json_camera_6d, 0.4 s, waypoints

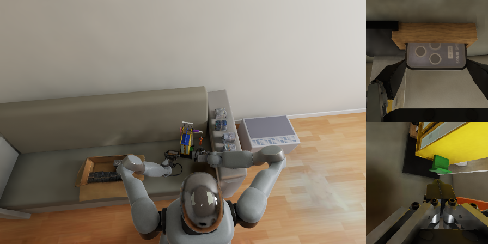R 101 236 1478, -34 -2 94, 3 -100 -1, 0. L -81 257 1616, 17 -31 94, -98 -12 14, 83. Camera 1534, -3 -56 -83
{"right": {"position": [0.101, 0.236, 1.478], "rotation": [-0.939, -0.021, -0.345, 0.027, -1.000, -0.014], "gripper": 0.000}, "left": {"position": [-0.081, 0.257, 1.616], "rotation": [-0.071, 0.944, 0.324, -0.983, -0.120, 0.135], "gripper": 0.083}}

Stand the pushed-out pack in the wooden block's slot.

{"right": {"position": [0.101, 0.236, 1.478], "rotation": [-0.938, -0.022, -0.345, 0.029, -1.000, -0.013], "gripper": 0.000}, "left": {"position": [-0.083, 0.260, 1.617], "rotation": [-0.073, 0.943, 0.324, -0.983, -0.123, 0.138], "gripper": 0.098}}
